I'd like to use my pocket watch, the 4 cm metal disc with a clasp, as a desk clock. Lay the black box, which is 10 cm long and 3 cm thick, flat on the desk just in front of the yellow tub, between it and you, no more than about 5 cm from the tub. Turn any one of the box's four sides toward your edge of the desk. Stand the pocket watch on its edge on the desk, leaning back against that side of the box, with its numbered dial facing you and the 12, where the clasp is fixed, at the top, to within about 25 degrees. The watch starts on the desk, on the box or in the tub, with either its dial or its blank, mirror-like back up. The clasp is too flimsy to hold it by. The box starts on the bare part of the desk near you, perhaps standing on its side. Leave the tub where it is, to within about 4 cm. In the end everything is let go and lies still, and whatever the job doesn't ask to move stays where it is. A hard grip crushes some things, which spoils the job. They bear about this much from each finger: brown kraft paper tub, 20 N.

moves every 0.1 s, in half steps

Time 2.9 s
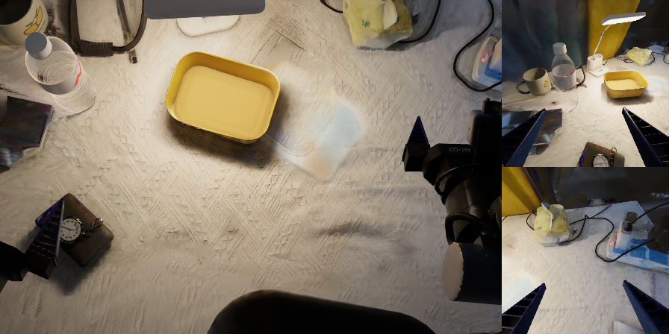C579 R573756318500556583600502499104e565724198 L431730290536529588592500462103e398666178

L504522504500512504500
L511544505499526508500
L515576509499544516500
L519598512500556520500
L515602513496564526500
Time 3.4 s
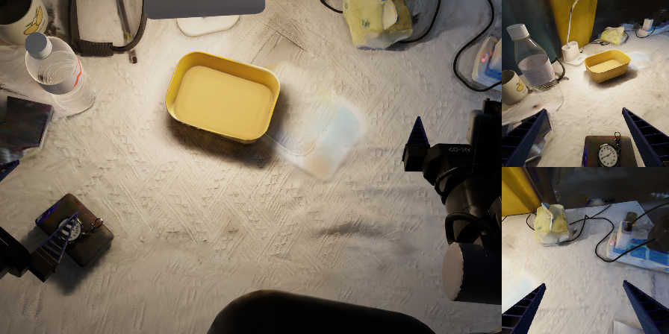C579 R573756318500556583600502499104e565724198 L435747291561536571573510432103e386669197

L515596509497566530500
L508572503497566536500
L504554498496564539500
L499532494496562543500
L497522488496560545500
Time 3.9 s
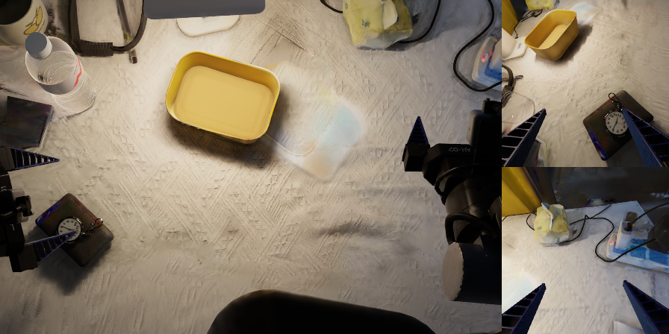C579 R573756318500556583600502499104e565724198 L436762290573563527516522404103e380663230

L497506486496560547500
L497498484498558546500
L497490484498558546500
L498488482498558546500
L499486486500556544500
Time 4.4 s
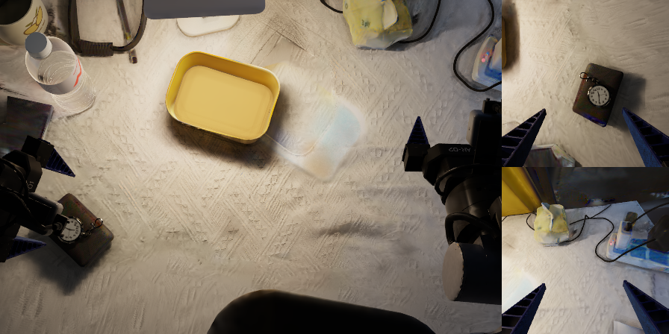C579 R573756318500556583600502499104e565724198 L433762285543590492457513410103e383652247

L501488486500552540500
L503490490499540530500
L505492493498530522500
L502496496499516512500
L506498499
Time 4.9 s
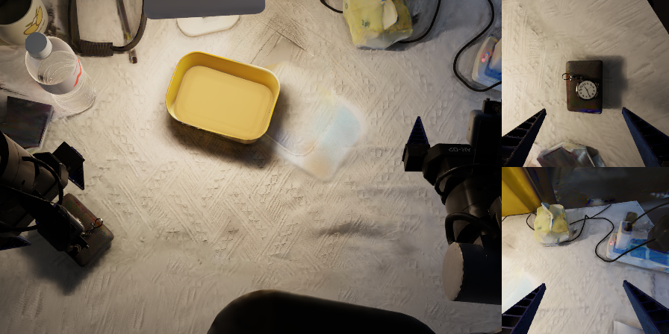C579 R573756318500556583600502499104e565724198 L433760283519597483433500425103e385656252

hold
hold
L504512496500500500484
L509526491500498500484
L515542485500498498491
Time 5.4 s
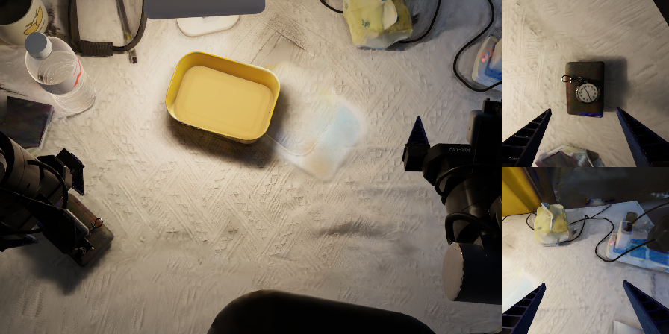C579 R573756318500556583600502499104e565724198 L434764282519597484434500425088e385658252

L514552483
L513556485
L513556487
L509544489
L505532489
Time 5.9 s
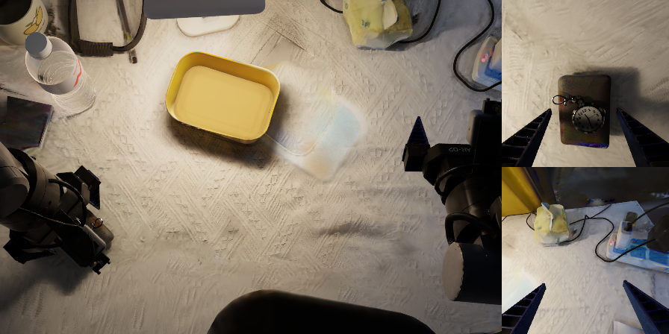C579 R573756318500556583600502499104e565724198 L437775279520597483434501425088e386668253

L502516496
L502508498
L500502500
hold
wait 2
L500500498500500500493
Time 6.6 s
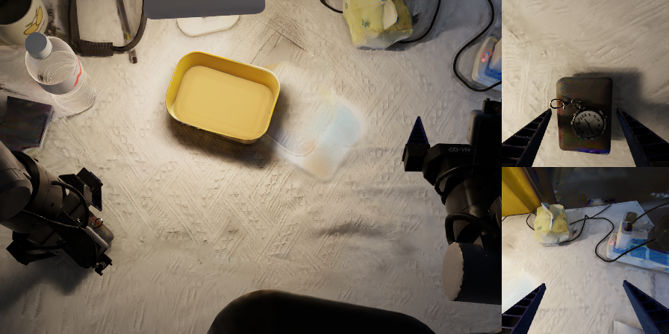C579 R573756318500556583600502499104e565724198 L438778279520597483434501425087e387670253

L500500498500500500493
L500500500500500500486
L500500500500500500486
L500500500500500500486
L500500500500500500486
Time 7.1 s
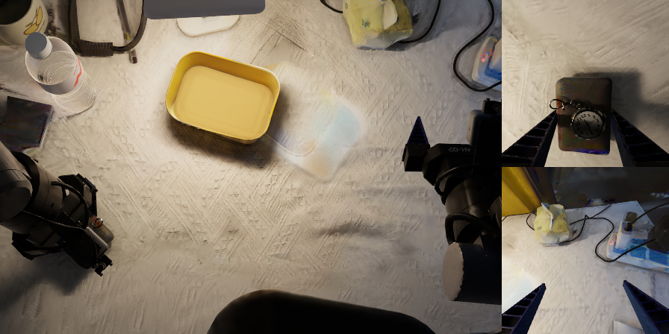C579 R573756318500556583600502499104e565724198 L438778279520597483434501425067e387670253

L500500500500500500486
L500500500500500500486
L500500500500500500493
L500500500500500500493
L500480500500500500493
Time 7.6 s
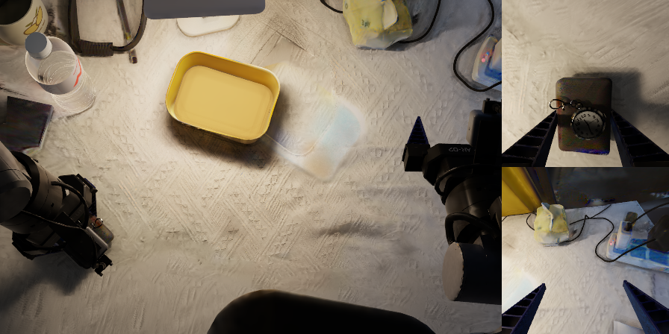C579 R573756318500556583600502499104e565724198 L438777279520597483434500425066e387670253

L500460500
L532450515498488498490
L563448526496474496490
L594466541495466492490
L605486545495462492490
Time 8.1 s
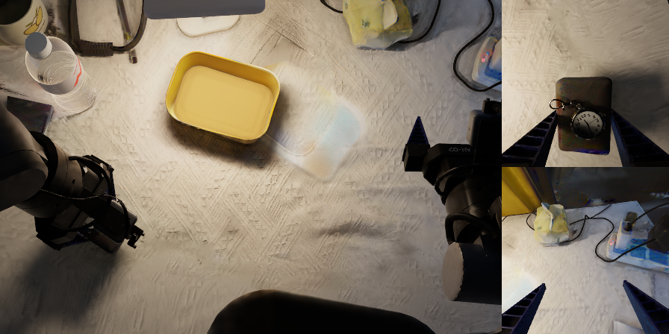C579 R573756318500556583600502499104e565724198 L451768283525595484452498413066e389671257

L611496546497462494490
L609496546498464496490
L609496544500466500490
L607496544504468504490
L606498540507472505490
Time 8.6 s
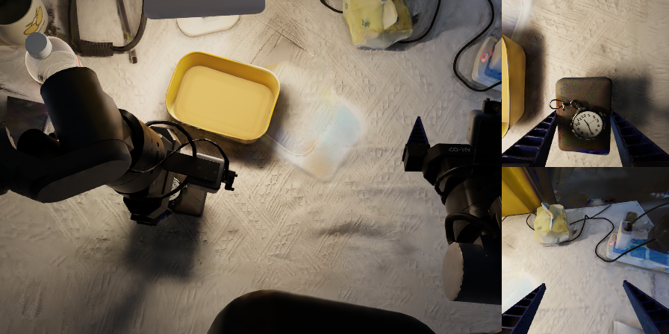C579 R573756318500556583600502499104e565724198 L475768294529595492481498402066e402685267

L602502537507474507490
L568524524505484506490
L535548513502494504490e542514520
L509548505e519502510
L504532504
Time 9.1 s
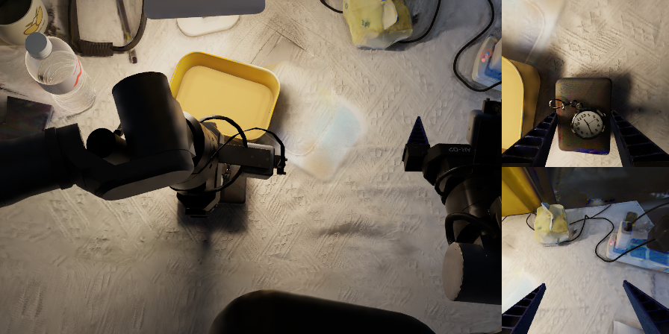C579 R573756318500556583600502499104e565724198 L489776299525597499494500400066e416692274

L502516502
L504506500
L504498502
L504498502
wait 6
R492500503500498504500e502500504
R467504511497496512500e511500515
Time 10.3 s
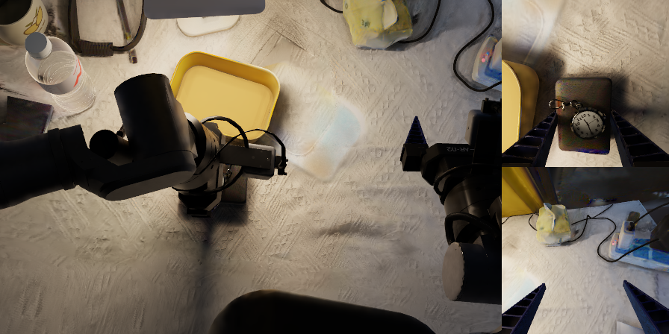C579 R572756319498556583600504499104e565724198 L490777299525597499494500400066e417693274

R438506522494494525500e523500530
R406508529489488535500e532498545
R392510526484486542500e541494556
R383510517476486544500e548488566
R384512505468486543500e551480576
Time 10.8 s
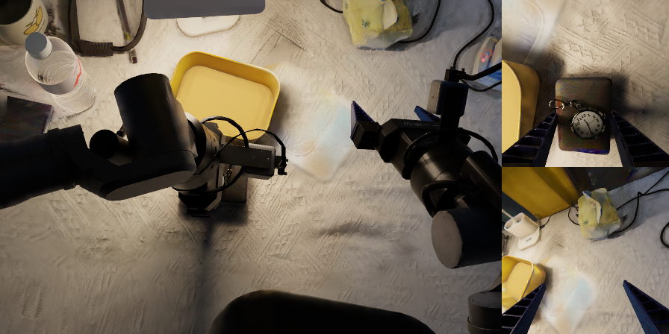C579 R546758324468562572591541505104e575721212 L490777299525597499494500400066e417693274

R395510494460488542500e554472581
R414510484453494536500e552464584
R437506476447498531500e550456584
R461500471444502525500e548448580
R485494473445510517500e543444574
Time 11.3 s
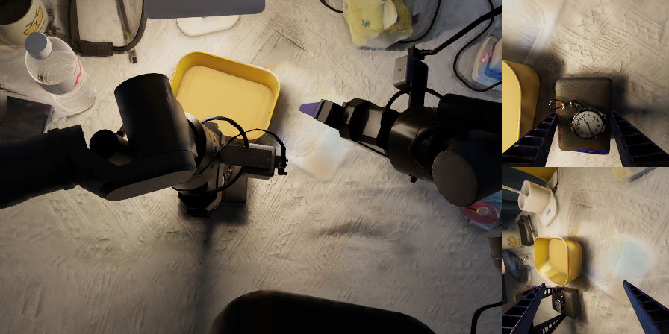C579 R527759318445574540573565479104e588711232 L490777299525597499494500400066e417693274

R502488478447514511500e538442567
R514482481451516509500e532442559
R523478490458518504500e529446548
R523478492466516501500e521454536
R518480496476512502500e515464527
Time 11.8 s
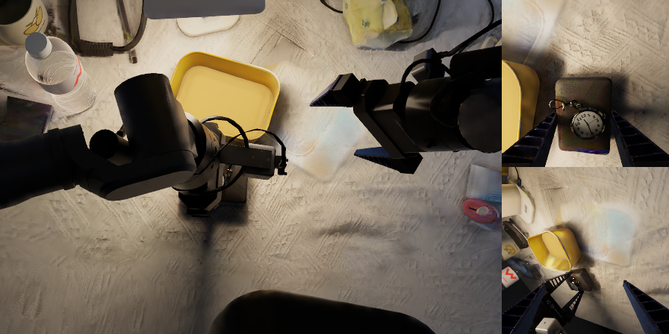C579 R530754314444581518564556447104e595699244 L490777299525597499494500400066e417693274

R514488499486508501500e509478513
R508498499494502499500e503492506
hold
hold
hold
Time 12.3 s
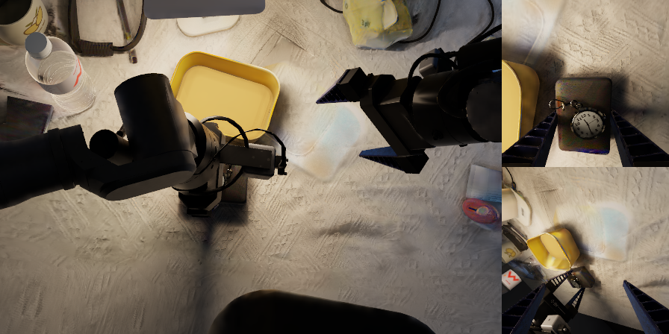C579 R532753314444582515562553442104e596696246 L490777299525597499494500400066e417693274

hold
L500500500500500500514
L500500500500500500512
L500500498500500500508
hold
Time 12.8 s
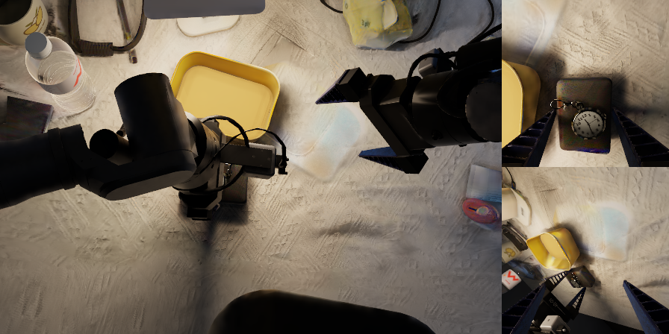C579 R532753314444582515562553442104e596696246 L490777299526597499494500400076e417693274

hold
hold
R484500496492506499476 L498480498
R469500489482512496476 L498460498
R442500481467518491486 L474438498500500500526
R426500477457524488500 L449428491500500500526
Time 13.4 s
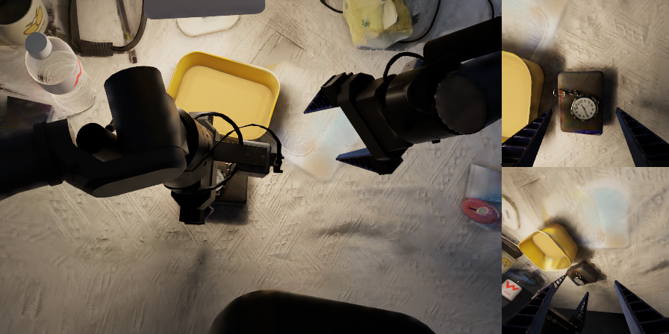C579 R523753311449586505556538426080e589695252 L486768298526597498494500400094e412687273

R409502472457528486500 L416444484502500500515
R409506472456532482500 L399464473e410428456
R407512470470530475500 L389474468e413422446
R411518472483530465500 L393472470
R415522470495524462500 L393474470
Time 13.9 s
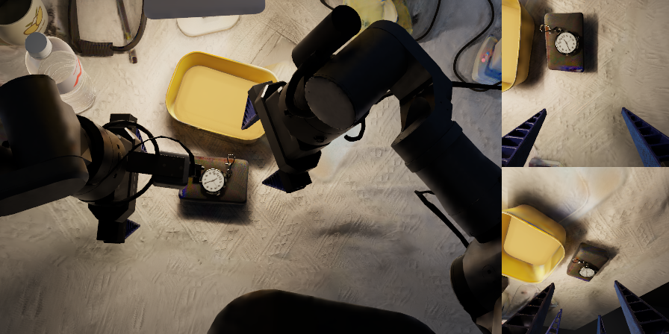C579 R500757303470595492534503406080e569693263 L461758292526597499494500400102e392668262

R421522471502520462500 L391474470
R442518479505514471500 L393474472
R461512486504508480500e450472519 L397476473
R486508495501506488500e482470518 L422482479
R496502500 L444488485
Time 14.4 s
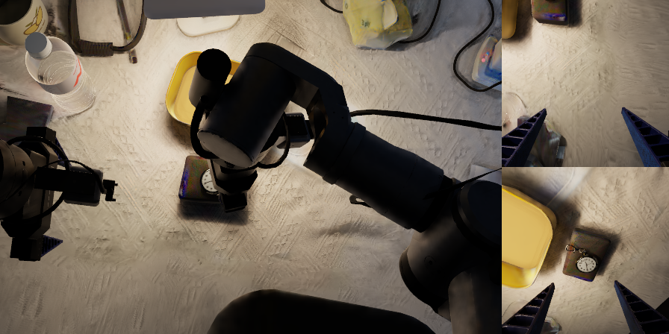C579 R489760299488599497525500403080e555688267 L437752286526597499494501400102e384646249

R504500502 L473494492
L487500495
hold
hold
hold
hold
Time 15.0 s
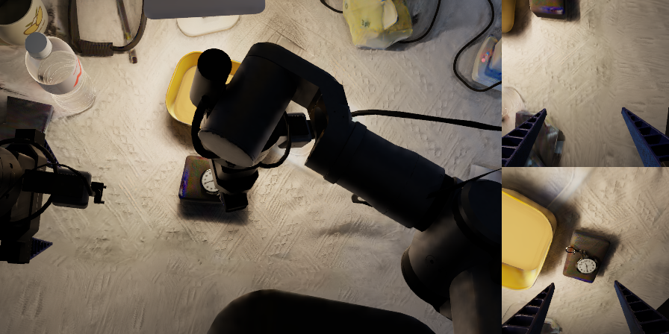C579 R489760299489599497525500403080e556689266 L435752285526597499494500400102e384642247

R498508498497500514477
R498514496494500527477
R499528492486502545487
R493536489484500562500
R502548496483504558500
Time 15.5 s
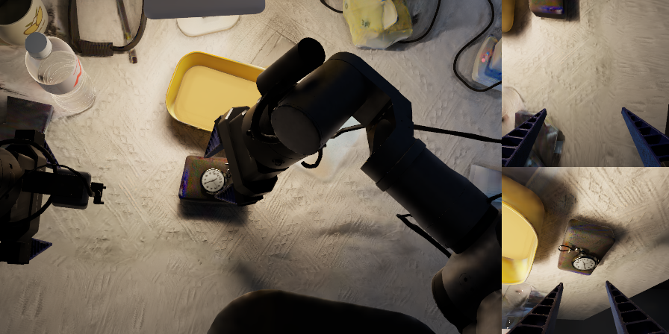C579 R488765298454588488527501404058e566697260 L435752285526597499494500400102e384642247

R500550498483504552500e507536469
R496540498489504531500e491516489
R502534502493506511500
R496514496
R498506500
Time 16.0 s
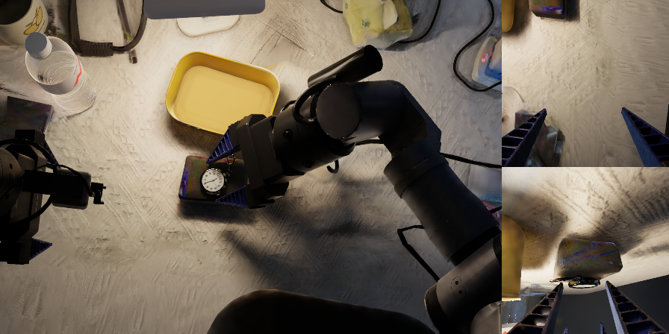C579 R487773297437576483525500403058e566702257 L435752285526597499494500400102e384642247

hold
hold
hold
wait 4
R500500500500500500493
R500500500500500500493
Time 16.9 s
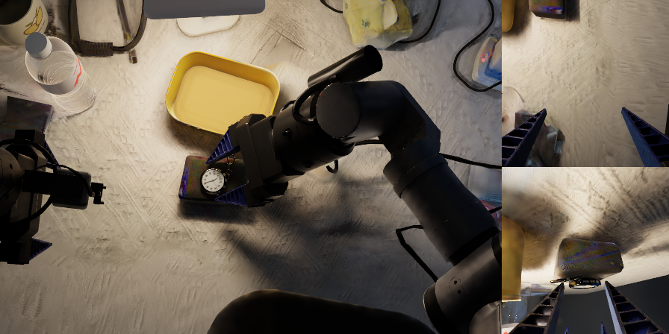C579 R487773297437576483525500403054e565702257 L435752285526597499494500400102e384642247

R500500500500500500486
R500500500500500500486
R500500500500500500486
R500500500500500500486
R500500500500500500493
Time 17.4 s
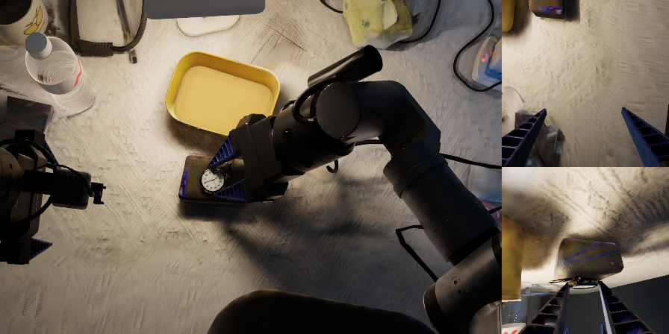C579 R487773297437576483525500403041e566701257 L435752285526597499494500400102e384642247

R500500500500500500493
R508482501500500500493
R514464503
R518458498519484490490
R513460491534468481490
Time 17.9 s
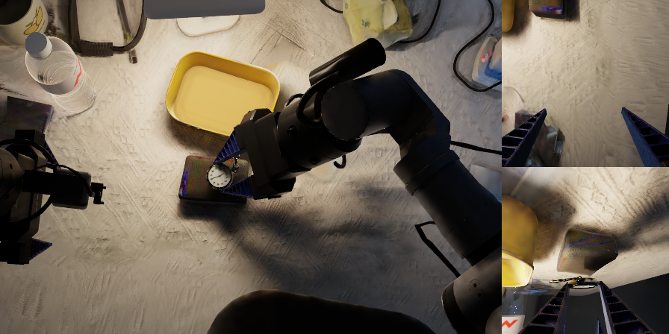C579 R490767298442580486531506405041e570700257 L435752285526597499494500400102e384642247

R500476482546458476490
R496496480550456471490
R494504476549456469490
R494506478549456469490
R494510478547456468490
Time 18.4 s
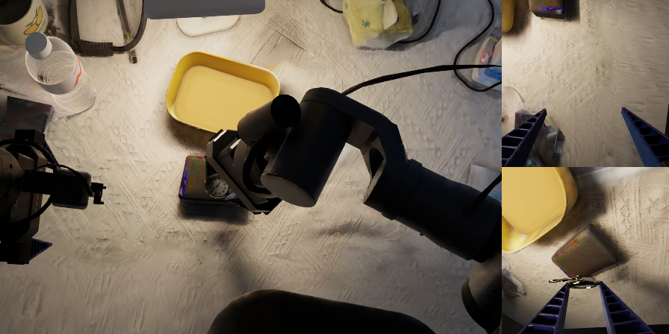C579 R489766294468594508568529433041e571695261 L435752285526597499494500400102e384642247

R494510476547458466490
R490510477549458465490
R492514477547458466490e455484518
R494514476545460466490e449486515
R496514480543462466490
